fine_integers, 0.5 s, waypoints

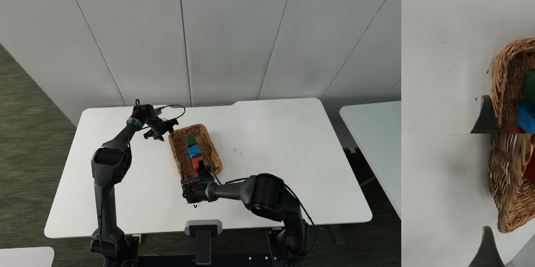R 255 -39 105, 53 -30 -79, 85 20 49, 49. L 466 153 115, 10 -25 -96, 27 -92 27, 48. Camera -91 -4 980, 54 0 -84, -4 -100 -2
25497,-3945,10523,16558,18647,1733,4856,46574,15293,11488,28455,4151,943,4833

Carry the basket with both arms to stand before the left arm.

25512,-4621,10377,16236,18598,1283,4794,46387,14744,11199,28484,4095,722,4771
